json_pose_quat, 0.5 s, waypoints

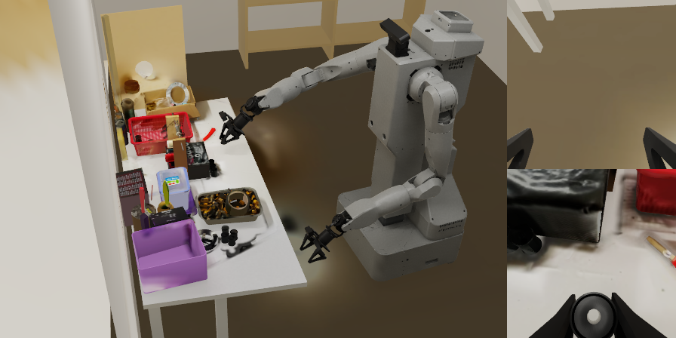R 824 -178 69, 74 1 -68, 1 -100 0, 30. L 591 273 -312, 78 4 -62, -3 -99 -11, 89. Base. Camera 1498 2095 1708, -27 -75 -61, -94 34 0
{"right": {"position": [0.824, -0.178, 0.069], "rotation": [0.004, -0.916, -0.005, -0.401], "gripper": 0.030}, "left": {"position": [0.591, 0.273, -0.312], "rotation": [0.043, -0.900, 0.039, -0.433], "gripper": 0.089}, "base": [0.000, 0.000, 0.000]}

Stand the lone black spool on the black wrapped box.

{"right": {"position": [0.888, -0.145, 0.123], "rotation": [0.009, -0.914, -0.007, -0.406], "gripper": 0.021}, "left": {"position": [0.590, 0.273, -0.312], "rotation": [0.043, -0.900, 0.038, -0.432]}, "base": [-0.001, 0.000, -0.001]}
